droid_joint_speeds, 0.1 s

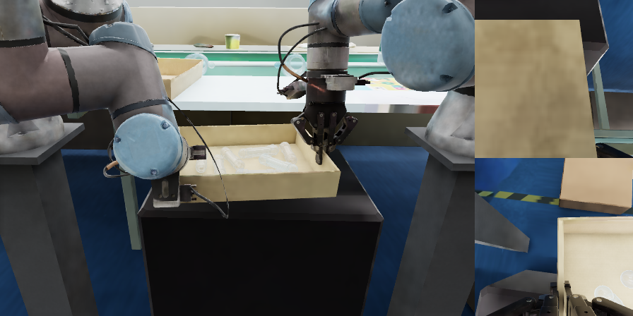R joints 118 -83 160 -158 -86 21, 103 -161 -65, -16 -2 -99, -12 99 0, 9. L joints -52 -56 149 -123 -61 -164, 111 139 -65, 90 9 -42, -10 100 0, 9. Camera -528 1 217, 91 1 -41, 2 -100 1

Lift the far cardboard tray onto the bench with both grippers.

[-0.07, -1.07, -0.36, 1.50, -0.01, -0.08, 1.00, 0.05, -0.92, -0.12, 1.04, 0.04, 0.03, 1.00]
